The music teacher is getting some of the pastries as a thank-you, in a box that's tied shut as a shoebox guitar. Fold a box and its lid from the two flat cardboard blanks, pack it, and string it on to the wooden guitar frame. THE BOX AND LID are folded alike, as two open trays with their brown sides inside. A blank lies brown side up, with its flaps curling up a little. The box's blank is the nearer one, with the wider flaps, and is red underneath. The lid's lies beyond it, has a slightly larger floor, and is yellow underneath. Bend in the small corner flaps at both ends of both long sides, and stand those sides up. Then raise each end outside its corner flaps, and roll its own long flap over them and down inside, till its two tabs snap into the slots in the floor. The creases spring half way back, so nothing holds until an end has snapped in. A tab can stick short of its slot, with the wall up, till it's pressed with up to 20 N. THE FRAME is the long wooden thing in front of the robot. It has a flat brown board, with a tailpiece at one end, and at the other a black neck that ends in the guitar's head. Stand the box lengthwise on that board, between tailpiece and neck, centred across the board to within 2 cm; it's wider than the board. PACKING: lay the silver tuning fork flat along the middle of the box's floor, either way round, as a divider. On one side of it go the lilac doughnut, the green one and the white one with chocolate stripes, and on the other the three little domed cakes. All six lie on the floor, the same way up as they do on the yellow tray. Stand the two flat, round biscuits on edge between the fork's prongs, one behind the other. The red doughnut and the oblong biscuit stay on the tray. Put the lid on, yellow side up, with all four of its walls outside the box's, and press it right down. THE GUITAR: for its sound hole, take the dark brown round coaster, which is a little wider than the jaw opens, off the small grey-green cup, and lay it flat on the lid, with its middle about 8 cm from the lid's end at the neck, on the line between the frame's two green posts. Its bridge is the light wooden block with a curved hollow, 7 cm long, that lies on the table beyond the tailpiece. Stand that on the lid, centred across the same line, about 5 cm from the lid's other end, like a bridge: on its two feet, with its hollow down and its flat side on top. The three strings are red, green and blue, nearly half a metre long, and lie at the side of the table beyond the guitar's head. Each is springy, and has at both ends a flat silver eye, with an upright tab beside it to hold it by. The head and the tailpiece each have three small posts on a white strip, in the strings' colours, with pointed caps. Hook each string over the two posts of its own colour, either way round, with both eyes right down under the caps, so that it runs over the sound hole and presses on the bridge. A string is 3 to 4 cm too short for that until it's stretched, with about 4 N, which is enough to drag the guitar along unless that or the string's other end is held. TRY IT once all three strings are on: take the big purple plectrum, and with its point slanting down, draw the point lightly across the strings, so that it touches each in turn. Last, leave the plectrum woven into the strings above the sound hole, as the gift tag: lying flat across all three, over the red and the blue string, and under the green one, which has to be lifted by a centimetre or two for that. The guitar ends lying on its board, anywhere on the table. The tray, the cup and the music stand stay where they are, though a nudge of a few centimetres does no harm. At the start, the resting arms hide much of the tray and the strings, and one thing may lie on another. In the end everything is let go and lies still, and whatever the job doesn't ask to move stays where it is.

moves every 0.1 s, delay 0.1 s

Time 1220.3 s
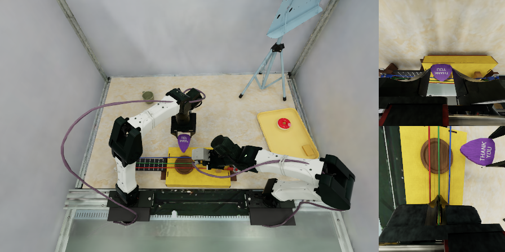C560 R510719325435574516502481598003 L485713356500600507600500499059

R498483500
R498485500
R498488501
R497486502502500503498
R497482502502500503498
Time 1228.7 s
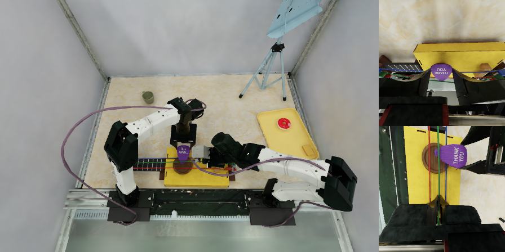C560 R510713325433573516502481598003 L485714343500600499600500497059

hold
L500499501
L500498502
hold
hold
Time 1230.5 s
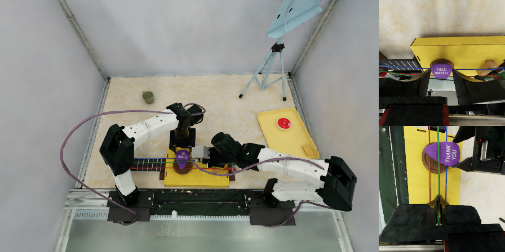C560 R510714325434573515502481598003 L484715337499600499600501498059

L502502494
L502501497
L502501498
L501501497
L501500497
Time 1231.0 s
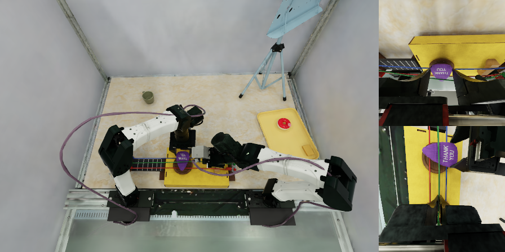C560 R510714325434573515502481598003 L484716336500600499600500498059

L501500497
L501500497
L501500497
L501500497
L501500497
L501500497
L501500497
L501500498
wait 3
R499504500 L499502499
R498508500 L499504499
R497512500 L499505499
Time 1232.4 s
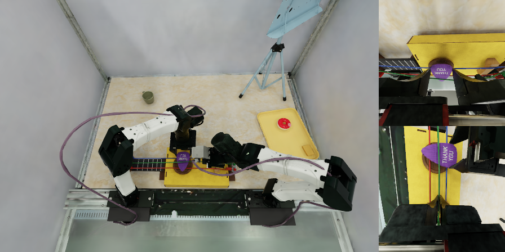C560 R510714325434573515502481598003 L485716335500600498600500498059

R497515500 L500505500
R498513499 L501504501
R498513499 L501504501502500500490
R498514499 L501504501
R497515499 L501504501
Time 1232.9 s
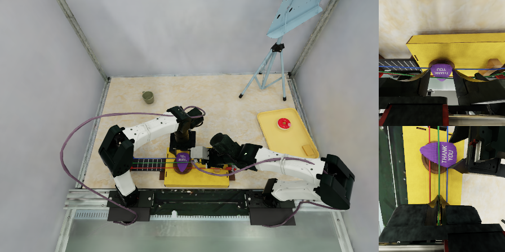C560 R509716325434574515501481598003 L484717335500600498600500498059

R498514498 L501503501
R499511498 L500502502
R499508498 L500502502
R499508498 L500502502
R499508498 L500502502
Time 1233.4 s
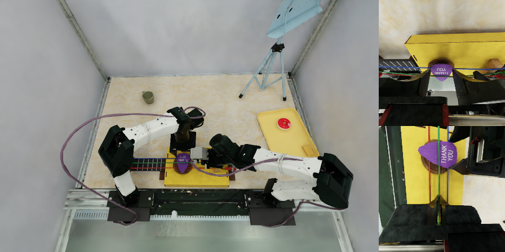C560 R509718326434574515502482598003 L485718334500600498600500498059

R499508498 L500502502
R499508498 L500502502
R499507498 L500501502
R499503498
R500500498
R500499498
R500499498
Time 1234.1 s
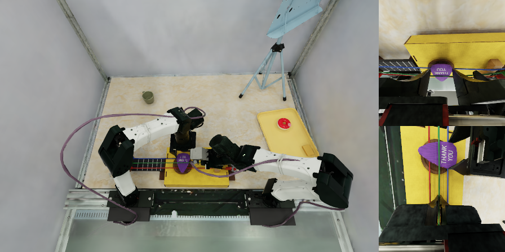C560 R509718326434573516502481598003 L485718334500600498600500498059

R500499498
R500499498
R500499498
R500499498
R500499498
R500499498
R500499498
R500499498
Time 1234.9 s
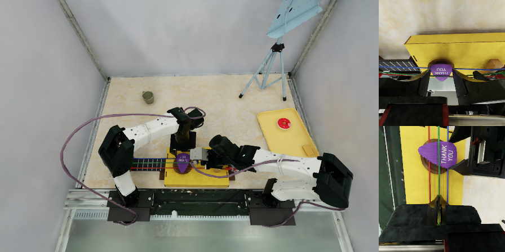C560 R509718325434574516502480598003 L485718334500600499600500498059

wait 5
R500500499499501500514 L500500500500500500514
R500500499500501500507
R500500499500500500505
R504503502 L500500499499500500491
R507507503500502496500 L500500498499500500490
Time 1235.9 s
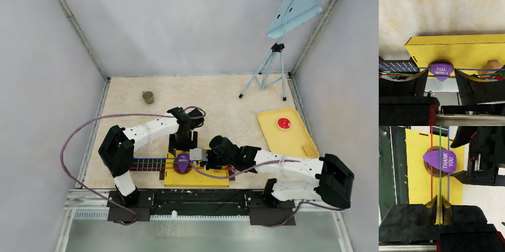C560 R507716324431571515501480598010 L485718335500600500600500498071

R508508503499502495500 L499500498499500500492
R508508503499502495500 L498500497
R508508503500502495500 L498500497
R508508503500502495500 L498500497
R508509503500502495509 L499500497499500500512
R508508503500502495509 L499500497499500500512
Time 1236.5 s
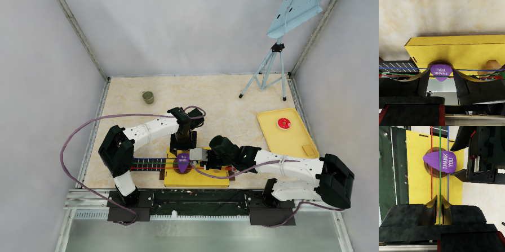C560 R506716324431571515501480598010 L485718335500600500600500498064

R508508504500502495507 L499500497499500500510
R508508504500502495500 L499499497
R508508504500502495500 L499499497
R508508504500502495500 L499499497
R508508504500502495500 L499500497
R508508504500502495500 L499500496
R508508504500501495500 L499500497
R508508503500501495500 L499500497
R507508503500501495500 L499500497
R506507503500501496500 L499500497
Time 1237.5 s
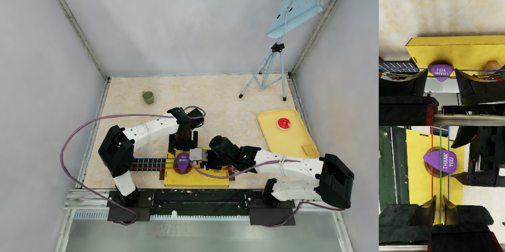C560 R507716324431571515501481598017 L485718335500600501600500498074

R506507504500501496500 L499500497
R506506504500501496500 L499500497
R506506503500501496500 L499500498
R506506503500501496500 L499500498
R506505503500501497500 L499500498
R506505503500501497500 L499500498
R506505503500501497500 L499500498
R506505503500501497500 L499500498
R505505503500501497500 L499500498
R505505503500501497500 L499500498
R506505503500501497500 L499500498
R506505503500501497500
R505505503500501497500
R507495503500501497500 L500491501
R509485503500501497500 L500481503
R512475504500502497505 L498473506
R514466506501502498505 L499466511
R527471510499507497500 L490468521506502498505
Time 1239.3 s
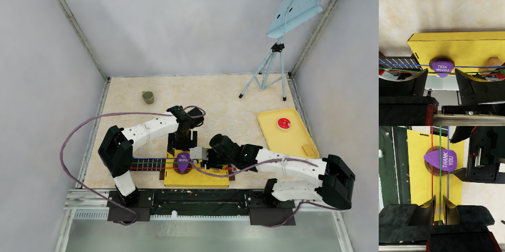C560 R508712324432572515502481598020 L484715334499600498600501498074

R539480513496511495500 L479471529509503498505
R546490513494514493500 L471476534512504499500
R548492512492514493500 L469476537514505499500
R547491510491514493500 L469477540516506499500
R545490510491514494500 L469480541516506500500
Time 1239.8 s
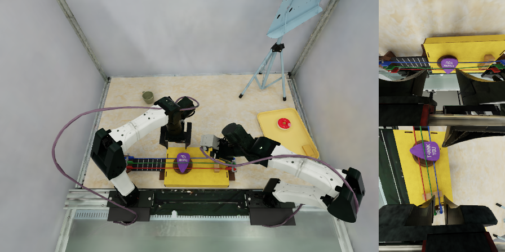C560 R520704331437573524518483597021 L477706341502600504600498497079

R545490509491514494500 L468480543517506500500
R545490508491514495500 L468481545518506500500
R544491507491513495500 L470481545518506500500
R545490507492512495500 L469481546518506500500
R544489506492511495500 L469480547519506500500
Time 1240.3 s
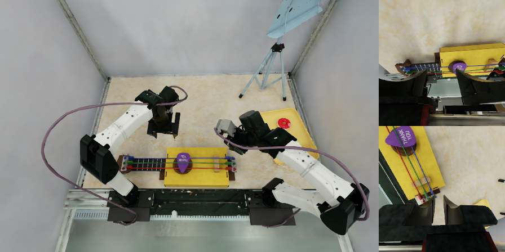C560 R536698339446578532540490591021 L465700351504598517600497493079

R542490506492511496500 L470480547519506500500
R542490506491511496500 L470478548520507500500
R541492505490510496500 L470477548520507500500
R538493504490509496500 L472478546519506500500
R527496499492505497500 L481480539516505500500
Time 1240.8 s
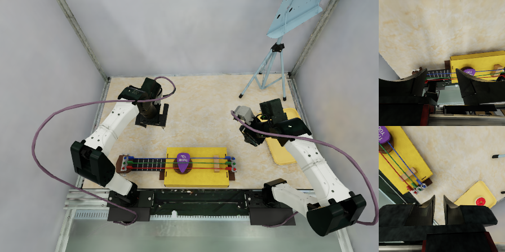C560 R553693345456581538559494580021 L452695362506595530599498488079

R521497497493503497500 L491483531513505500500
R518498497493502498500 L499485525511504499500
R518496499494503498500 L501485523511503498500
R518497500494503498500 L501485523510501498500
R514498498495502499500 L501485522510501498500
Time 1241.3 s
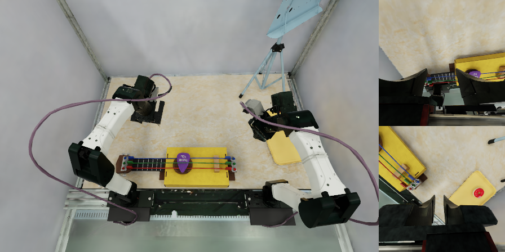C560 R561690348462584538567497574021 L448695365506594533599499484079

R512499497495501499500 L500486521510500499500
R511499496495501499500 L500486521510500499500
R510499497495500499500 L500486521510500499500
R509498497496500499500 L500486521510500499500
R508499497496500500500 L500486521510500499500
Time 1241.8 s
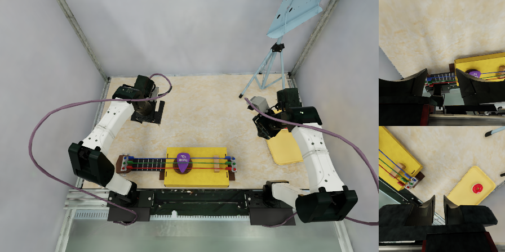C560 R566689349465586538570497571021 L448695366507594534599499483079

R506500496496499500500 L500486521510500499500
R503501495496499500500 L500486521510500499500
R501501495496498500500 L500487519509499499500
R501501495497498500500 L499490514507499499500
R501501495497498500500 L499494508503499500500
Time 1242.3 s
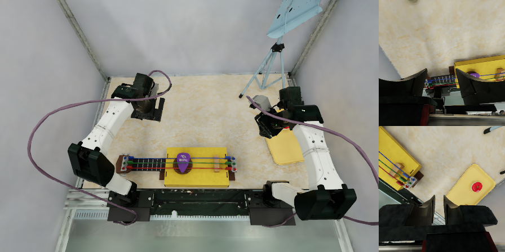C560 R567689350466586538571498570021 L449692369508592539598499483079

R501501495497498500500 L498498504
R501501495497498500500 L498498502
R501501495497498500500 L498500501
R501501495497498500500 L498501501
R501501495497498500500 L498501501
R501501495497498500500 L498501501
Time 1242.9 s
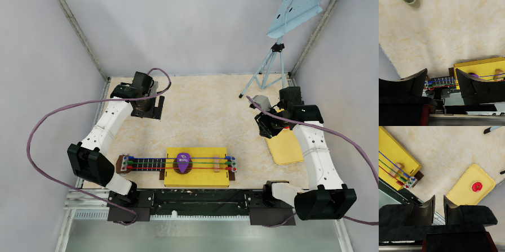C560 R567689350466586537571498570022 L449691370509591541598498483079

R501501495497498500500 L498501501
R501501497 L498501501
R500500498
L499502500
L499503499
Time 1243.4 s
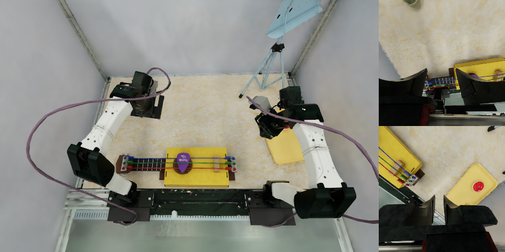C560 R567689349465587535570500571022 L449690371509590542599498483079

L499503499
L499503499
L499503499
L499503499
L499503499
L500503499
L500503499
L500503499
L500503499
L500503499
L500503499
L500502499
hold
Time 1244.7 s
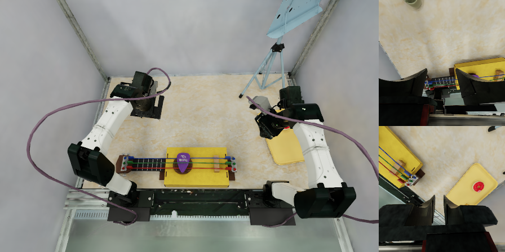C560 R567689348465587534570500571022 L449691371508591541599499483079

done
